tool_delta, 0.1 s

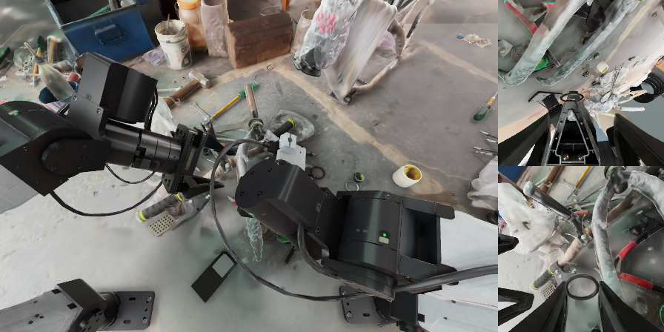R 6 360 160, -40 66 64, 87 50 2, 32. L -48 327 175, 78 61 10, 34 -56 75, 60. Camera 551, 1 88 48, 100 -1 0

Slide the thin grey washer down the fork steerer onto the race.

R511493490503505502496 L500500500500500500501
